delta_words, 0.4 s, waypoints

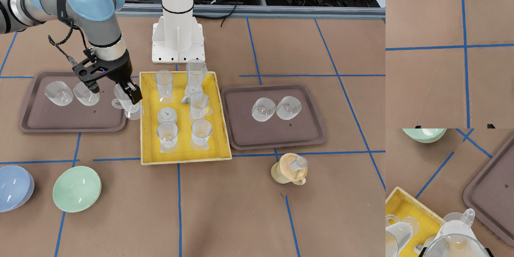R -177 583 387, -1 100 0, -68 -1 74, 74. L 829 598 433, 2 100 0, -100 2 0, 88. Camera 809, 5 91 42, 100 -5 0

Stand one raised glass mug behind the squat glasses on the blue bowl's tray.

R left 191 down 66 near 4 close 40
